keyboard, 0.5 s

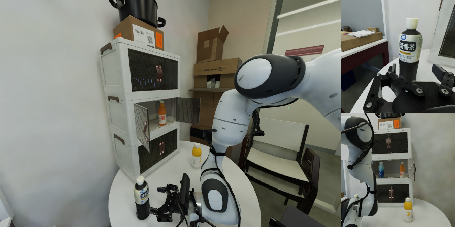R -84 507 377, -95 17 26, 26 0 96, 89. Camera 612, 0 25 97, 100 1 0

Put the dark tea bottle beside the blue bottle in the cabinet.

> a47 f9 w13 x1
